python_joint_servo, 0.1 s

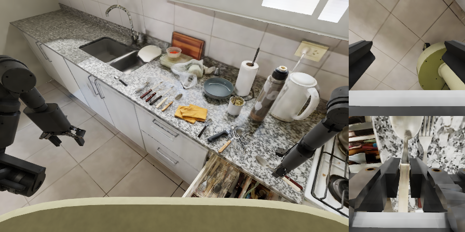R joints -13 38 1 -105 80 83 9, 392 -406 50, 1 0 -100, 69 -72 1, 12. L joints -126 -80 112 -110 -34 138 -40, 466 411 124, -2 -1 -100, 2 -100 1, 78. Torso joints 155. Base. Camera 117 -1 688, 66 1 -75, 1 -100 0
right.servo_j([-0.220, 0.658, 0.022, -1.827, 1.395, 1.455, 0.160])
right.gripper.move(0.012)
left.servo_j([-2.203, -1.390, 1.954, -1.928, -0.590, 2.416, -0.700])
left.gripper.move(0.078)
torso.move(0.155)
base.move(0.000, 0.000, 0.000)

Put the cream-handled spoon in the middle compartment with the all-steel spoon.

right.servo_j([-0.196, 0.652, 0.023, -1.838, 1.415, 1.479, 0.162])
right.gripper.move(0.000)
base.move(0.000, 0.000, -0.001)
